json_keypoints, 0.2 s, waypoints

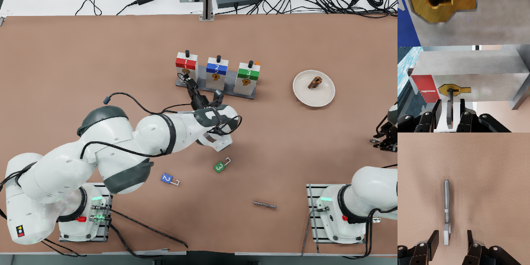R 250 -733 33, 1 7 -100, -96 27 1, 43. L 515 101 126, 90 44 1, 0 4 -100, 31. Camera -43 32 1043, 32 2 -95, 0 -100 -2
{"right": {"points": [248.4, -741.9, 152.5, 280.5, -741.5, 32.6, 219.4, -724.3, 33.1]}, "left": {"points": [407.5, 48.7, 124.2, 515.2, 102.4, 100.5, 515.3, 100.6, 151.0]}}

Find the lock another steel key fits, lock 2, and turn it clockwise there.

{"right": {"points": [255.1, -746.5, 141.6, 286.8, -746.3, 21.5, 224.8, -730.4, 22.2]}, "left": {"points": [369.8, 37.6, 131.7, 474.9, 94.3, 103.3, 477.0, 92.6, 155.5]}}
